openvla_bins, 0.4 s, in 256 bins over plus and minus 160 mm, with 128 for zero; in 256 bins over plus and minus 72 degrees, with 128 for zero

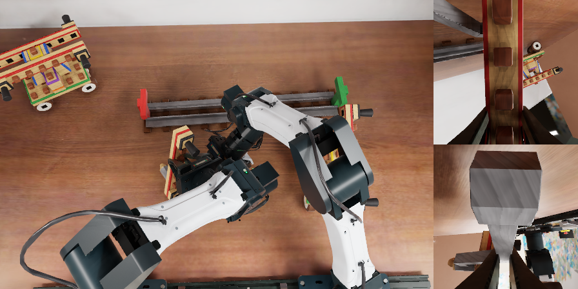R -22 77 861, -62 70 36, 56 72 -41, 11. L -81 36 773, -62 -41 67, -79 35 -51, 31. Camera 898, -1 -35 -94

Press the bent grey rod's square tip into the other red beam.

140 143 131 126 130 113 0 121 105 111 143 117 135 0
